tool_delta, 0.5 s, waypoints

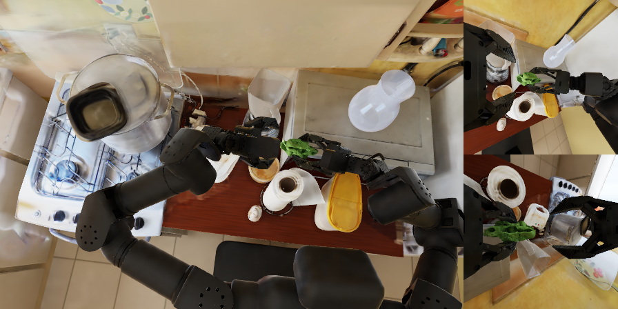R 205 880 294, -61 64 45, 25 -39 89, 44. L 133 817 286, 68 70 21, -14 40 -91, 83. Camera 1244, 0 96 30, 100 0 0

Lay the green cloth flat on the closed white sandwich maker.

R506500503500500499489 L496501507500499501494
